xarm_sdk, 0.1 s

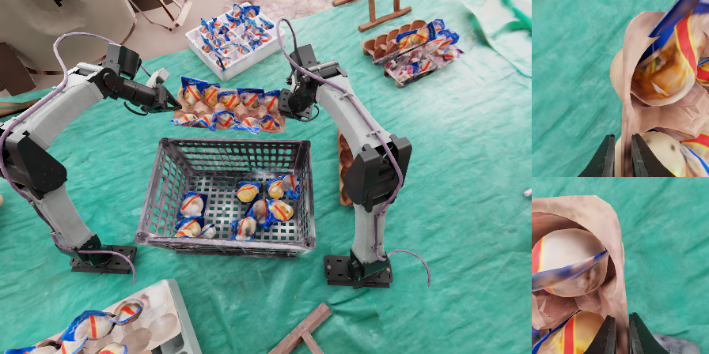R 453 -162 185, 26 36 -90, 0 -93 -37, 8. L 471 197 185, 28 -55 -78, -15 -83 53, 10. Camera -21 -138 788, 38 4 -92, 5 -100 -2
right.set_servo_cartesian([453.3, -162.4, 184.9, -157.6, -14.2, -5.8])
right.set_gripper_position(80)
left.set_servo_cartesian([471.4, 197.1, 185.2, 145.8, -18.5, 1.7])
left.set_gripper_position(98)

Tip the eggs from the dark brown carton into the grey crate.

right.set_servo_cartesian([439.1, -169.5, 260.2, -158.1, -25.1, -5.0])
right.set_gripper_position(53)
left.set_servo_cartesian([453.6, 187.9, 262.2, 144.2, -28.7, 2.7])
left.set_gripper_position(52)
